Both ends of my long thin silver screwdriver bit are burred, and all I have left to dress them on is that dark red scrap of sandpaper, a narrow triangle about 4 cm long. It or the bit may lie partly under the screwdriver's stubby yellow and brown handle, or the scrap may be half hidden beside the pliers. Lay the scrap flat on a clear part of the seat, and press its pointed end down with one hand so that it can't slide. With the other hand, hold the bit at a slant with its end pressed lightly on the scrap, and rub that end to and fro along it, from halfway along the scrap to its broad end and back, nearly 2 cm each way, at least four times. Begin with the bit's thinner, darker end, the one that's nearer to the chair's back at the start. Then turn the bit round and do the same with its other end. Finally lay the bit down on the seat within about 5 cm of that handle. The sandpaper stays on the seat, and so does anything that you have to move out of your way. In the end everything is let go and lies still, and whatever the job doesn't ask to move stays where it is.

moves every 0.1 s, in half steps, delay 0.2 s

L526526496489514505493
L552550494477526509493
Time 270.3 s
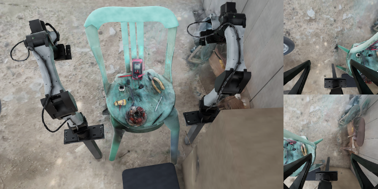C559 R587691446491589544599502516098 L403689421492589545599501516097

L585576485466542514489
L595584476463550517492
L596586464462554521489
L592584455462556523492
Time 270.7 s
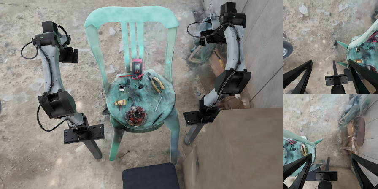C559 R587691446491589544599502516098 L416699421497594534600505495086

L586582444465562526489
L580582437465564528493
L575580432468568532489
L572578430470572531492
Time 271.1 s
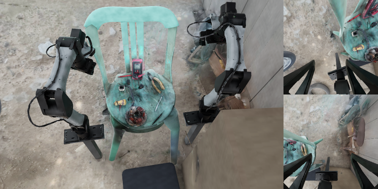C559 R587691446491589544599502516098 L436715412494599515588512455072

L575578432474578530489
L577582433477582526492
L593580448482582510495
L610576463485582495500
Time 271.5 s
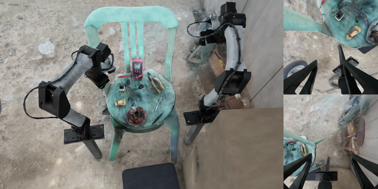C559 R587691446491589544599502516098 L450727401486599507562514423061

L614570487488568484500
L613568499491556477500
L587566503492540481500
L565566498493530485500
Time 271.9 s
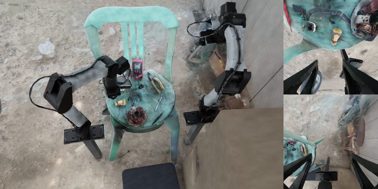C559 R587691446491589544599502516098 L467739397491599506529508405061

L532560489490520492500
L510554479489512498500
L500534482490506500500
L500518484492504502500
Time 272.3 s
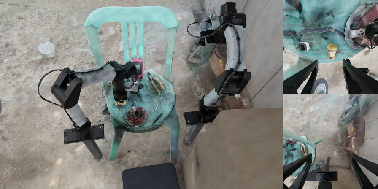C559 R587691446491589544599502516098 L474749398496600504518505402061

L501508487494504499500
L499504486492504502500
L495504485492502502500
L494504483493502504500
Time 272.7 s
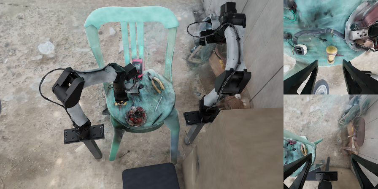C559 R587691446491589544599502516098 L474751398497600505517505402061

L494504483493502504500
L494504483493502504500
L493504485493502504500
L493504485493502504500
L493504485493502504500
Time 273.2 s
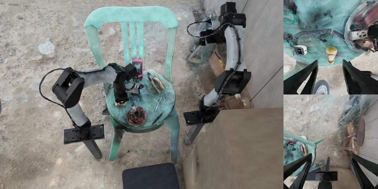C559 R587691446491589544599502516098 L475751397497600504517505401061

L493504485493502504500
L493504485493502504500
L491504486493500504500
L493504489495500503500
L494502491
L495502495
L495502495
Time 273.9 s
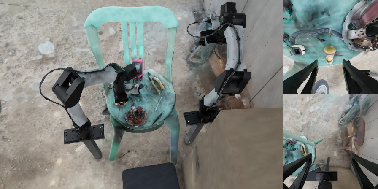C559 R587691446491589544599502516098 L474751396497600502516503401061

L495502495
L495502497
L495502497
L497502497
L497502497
L497500497
L497500497
L497506497498502500500
L500512498
L500516498498504500500
L503518503
L506518507500506498500
L508516506
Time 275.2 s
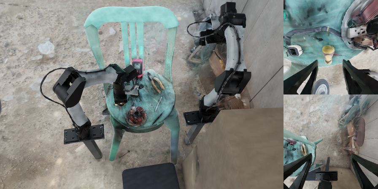C559 R587691446491589544599502516098 L473753395495600500515501401061

L508516506
L508516506502504498500
L506516507
L506516507
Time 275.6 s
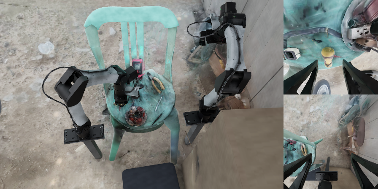C559 R587691446491589544599502516098 L474756395495600500512501401061

L506518507502504498500
L506516507
L506518507
L506518507
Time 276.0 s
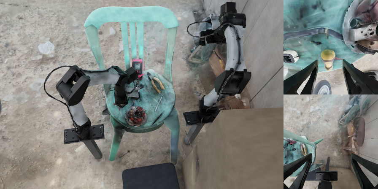C559 R587691446491589544599502516098 L474758396495600500510500401061

L506516507
L506516507
L506516507
L506514507
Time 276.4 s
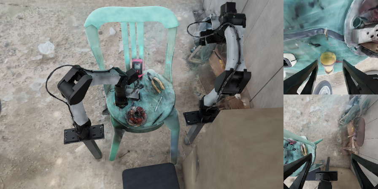C559 R587691446491589544599502516098 L474761396495600500510500400061

L505510505
L505504505
L503502505
L503502503
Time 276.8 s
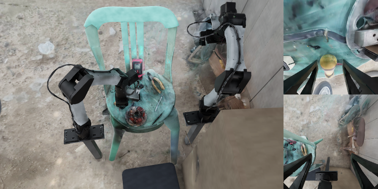C559 R587691446491589544599502516098 L475762396495600500510501400061

L503502503
L503502503
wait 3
L500500500
hold
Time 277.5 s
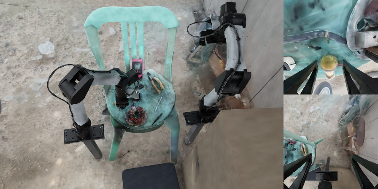C559 R587691446491589544599502516098 L475762396496600501510501400061

L498500498500500500460
L498498500500500500460
L500498500500500500460
L500498500500500500466
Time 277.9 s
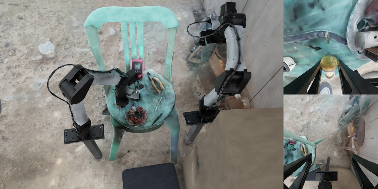C559 R587691446491589544599502516098 L475763396496600500510501400034

L500498500500500500466
L500498500500500500466
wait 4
L498466511500506502490
L498434519501510504490
L500438545504500499490
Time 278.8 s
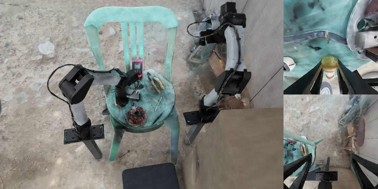C559 R587691446491589544599502516098 L475761396495600500508500400034

L495458567505484495490
L476496548502482500490
L473520525497486505490
L485518505497494503490
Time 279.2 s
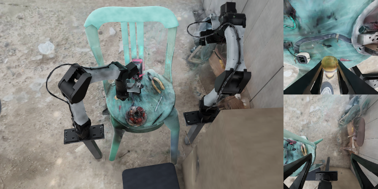C559 R587691446491589544599502516098 L475756404498600502513502401034

L491512504
L495504505
L497502507
L497502505
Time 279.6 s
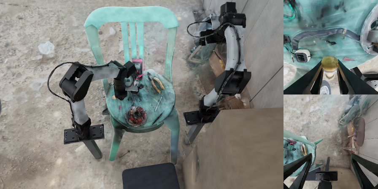C559 R587691446491589544599502516098 L473758405496600500515501401034

L497502503
L497502503
L497500503
L497500505
L497500505
L497500505
L497500505
L497500505
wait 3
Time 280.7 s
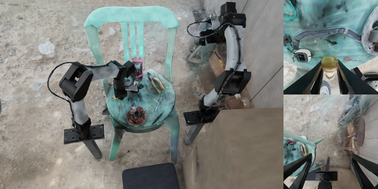C559 R587691446491589544599502516098 L473758405496600500516501401034

hold
L500504498502500502490
L502508498
L501510496503502503490
L503510497
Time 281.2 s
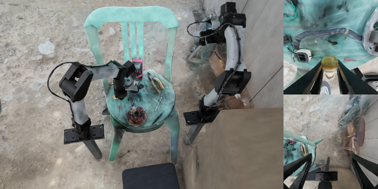C559 R587691446491589544599502516098 L473759405496600500516501401034

L502512500
L502516500
L502518500
L502518500
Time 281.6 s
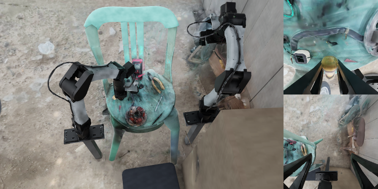C559 R587691446491589544599502516098 L473760405496600501516501401034

L502516500
L500516500
L500516500
L500518500
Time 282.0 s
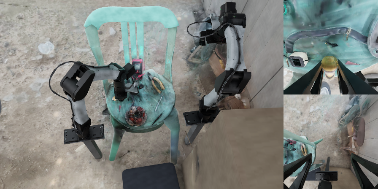C559 R587691446491589544599502516098 L473762405496600500515501401034

L500520502
L500500500500500500490
L500500500
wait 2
L504500501502500500516
L504500501502500500516
L504500501502500500515
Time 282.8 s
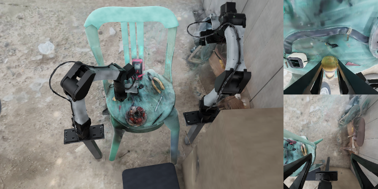C559 R587691446491589544599502516098 L473763405496600501515501401041

hold
hold
hold
L500486498
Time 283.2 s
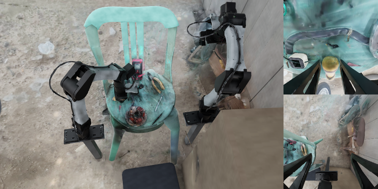C559 R587691446491589544599502516098 L473763405497600501515502401048

L498472498
L498446498
L500422502
L515422505507462513496
L522436499512424528500
L551470489513408532492
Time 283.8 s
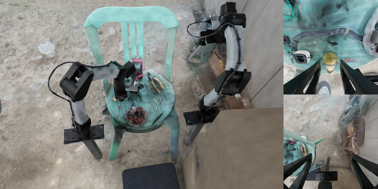C559 R587691446491589544599502516098 L474755406496600502518502402048

L567502481513402532494
L590504480515406519492
L607490484520410506494
L620468487520414489491
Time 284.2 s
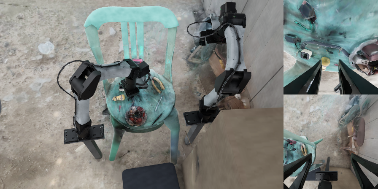C559 R587691446491589544599502516098 L489754404484599503553511416039

L624460484518418481493
L618464479513426477495
L615472474508434474500
L598492472503448477500
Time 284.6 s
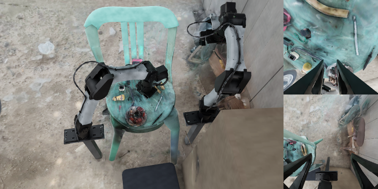C559 R587691446491589544599502516098 L514748401495599509582510444031

L585506477501458479500
L552524484500472490500
L526534490499482496500
L510524498500488498500
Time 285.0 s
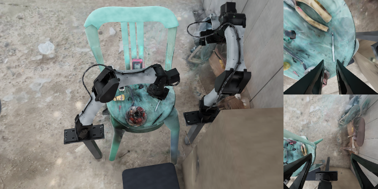C559 R587691446491589544599502516098 L525749397501600509591503458031

L504514501502492500500
L500508502502494500500
L500506502
L498506502
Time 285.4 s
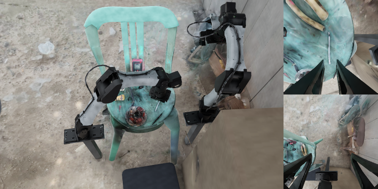C559 R587691446491589544599502516098 L527751396502600509592501461031

L498504502
hold
hold
hold
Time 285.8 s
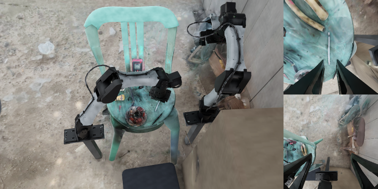C559 R587691446491589544599502516098 L527752396503600509592501462031

hold
L497506505
L495512507503502503500
L494514512
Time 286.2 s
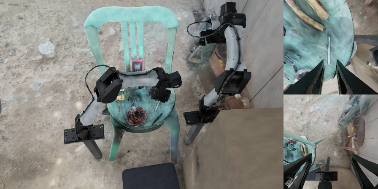C559 R587691446491589544599502516098 L527752396502600509593501463031

L496512511
L496514511
L495516513
L493518516503504503500
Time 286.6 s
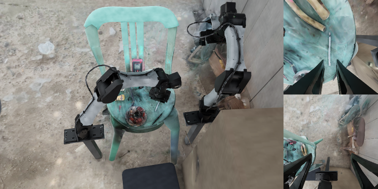C559 R587691446491589544599502516098 L526753397502600509593502463031

L493516516
L496516517
L495516515
L495518515
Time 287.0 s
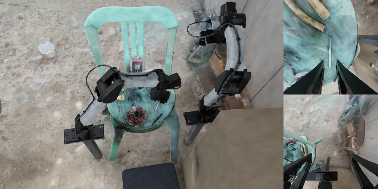C559 R587691446491589544599502516098 L526756397501600510593503462031

L495520515
L495520515
L497518515
L497518515
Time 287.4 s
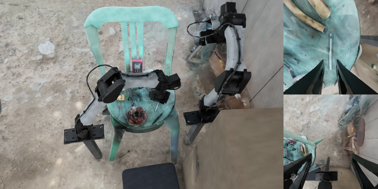C559 R587691446491589544599502516098 L526758398501600510592503462031

L497520515
L495518513
L495518513
L497516513
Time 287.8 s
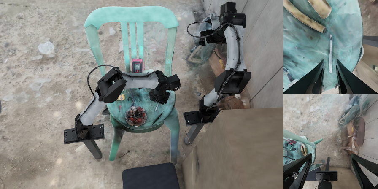C559 R587691446491589544599502516098 L526760398501600510592503462031

L499516513
L496518511
L496520511
L494520512
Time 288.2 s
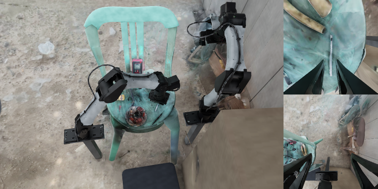C559 R587691446491589544599502516098 L526763398501600510592503462031

L496520511
L496520511
L500500500500500500500
L500500500
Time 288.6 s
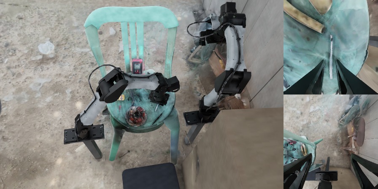C559 R587691446491589544599502516098 L526764398501600510592503462031

L500498500
L502496502
L500494502
L500492502
L500490502
L500488502
L500490502
L500490502
L500492502
L500492502500500500469
L500492502500500500469
L500492502500500500489
L500492502500500500495
L500492502500500500495
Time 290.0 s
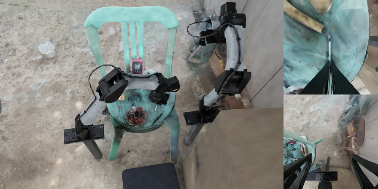C559 R587691446491589544599502516098 L526764398501600510592503462005

L500492502500500500495
L500492500
L502494502
L504494501
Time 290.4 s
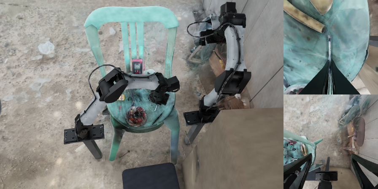C559 R587691446491589544599502516098 L526763398500600509592503462005

L504494501
L504496501
L502496502
L502496502
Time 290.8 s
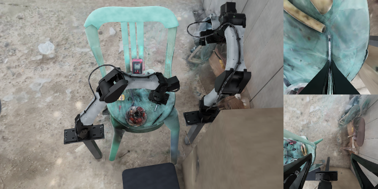C559 R587691446491589544599502516098 L526763398500600509592503462005

L502496502
L502496502
L502496502
L502496502
L502496502
L504496501
L504496501
L502496502
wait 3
R475506481496514501492 L499470494506532501495
R450510462492530502492 L498442490513562505495
R413518440493532504488 L498426482520588506495
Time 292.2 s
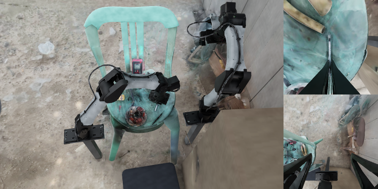C559 R587692446492590544599502515095 L526763398501600510592503460005

R397520425493534504492 L498416472526602504495
R392530422491536504488 L494428466528608504495
R392540430489538505491 L486448464531610509495
R393556442485542499487 L487464470531610511495
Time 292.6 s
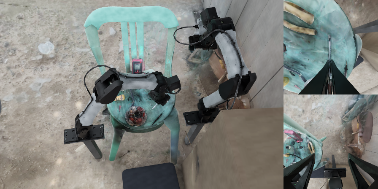C559 R566695435491591540599504512080 L526752394505598517566510426005

R391566453485544495491 L489470472533610511495
R388572460484542491488 L494470475535608510495
R388574460485540489492 L496468474537608510495
R386564456490534490488 L501470475539608510495
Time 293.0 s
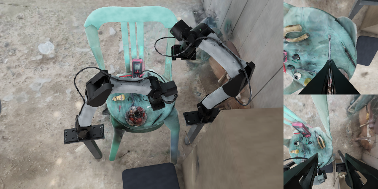C559 R541706423497595530600502502062 L521749386509596527512526404005

R379552456492528494491 L501472477539608510495
R375542456493524497488 L499474480543608509495
R375542455494518499491 L502474481544608506495
R375546448488514501489 L506474482548606505495
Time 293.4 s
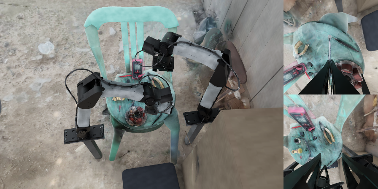C559 R519717415504597523600497495047 L518747381518592535460539417005

R374550440484510502493 L513472485550604503495
R375556438480508504500 L518472488554602502495
R377560438479506505500 L518470490557602499495
R383570434476504503500 L523466493563600496495
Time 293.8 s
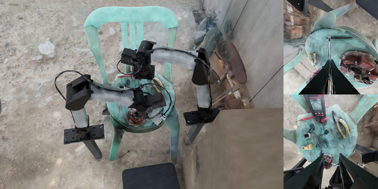C559 R499724408503598517600499493039 L516746378530586541427548451005

R384578432477504505500 L527462494568598493495
R400586430480502502500 L514470497562584492495
R415590433482500500500 L498482498556570492495
R439582446485500499500 L502482502539546491495
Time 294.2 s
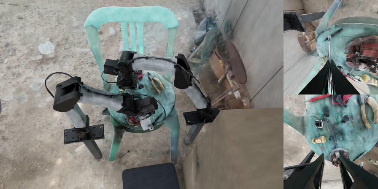C559 R477738396499600506600501494039 L513745376549575544414551508005

R454574459490502500500 L515478501524528488495
R482562473493502497500 L527472502513514487495
R498554482497502495500 L520478499507508486495
R509542488496502491500 L516482498506506488495
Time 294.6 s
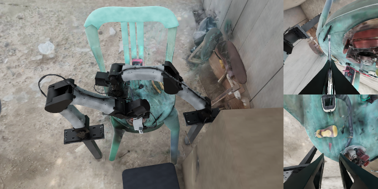C559 R470748390498600501600502494039 L512745376555570545417549526005

R510530491498502490500 L512484499504504489495
R509520494498500492500 L510486500502502489495
R511516493498500492500 L510488498502502491495
R511516493498500492500 L510488498502502491495
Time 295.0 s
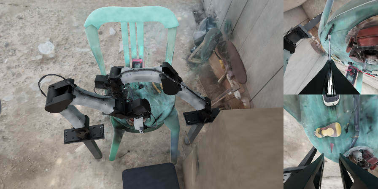C559 R469751390498600500600502494039 L513744377556569545417549528005

R511516495500500492500 L510488498502502491495
R513516495500500492500 L510488498502502489495
R513516495500500492500 L510488498502502489495
R513516495500500490500 L508490498500502492495
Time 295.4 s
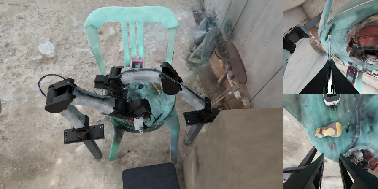C559 R469751390497600500600503494039 L513744377557569546418550528005

R515516495500500490500 L506490499501502494495
R515516495500500490500 L506492499501502494495
R515516495500500490500 L506492499501502494495
R515516495500500490500 L506490499501502494495
R515516495500500490500 L506492499501502494495
R515514495500500490500 L506490499501502494495
R512510497500500492500 L506490499501502494495
